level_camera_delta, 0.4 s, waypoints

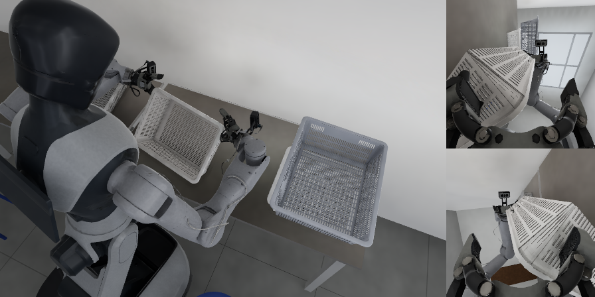R -3 971 817, -49 21 85, 13 98 -16, 121. L -266 965 1009, 96 20 -20, 19 -98 -8, 121. Camera 1215, 0 82 57, 100 0 0

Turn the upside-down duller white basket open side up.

R523529538499506505500 L529532535494493500500
